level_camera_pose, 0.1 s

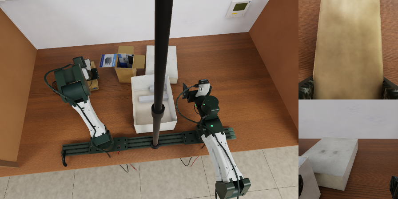R 213 702 450, -21 8 98, 98 5 20, 93. L -397 854 623, -17 79 59, 97 1 26, 65. Camera 890, -1 89 46, 100 2 0
R553676362479508598598505520093 L401713406483579559597501526065

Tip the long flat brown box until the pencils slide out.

R553675362 L398710404480576561595500531024
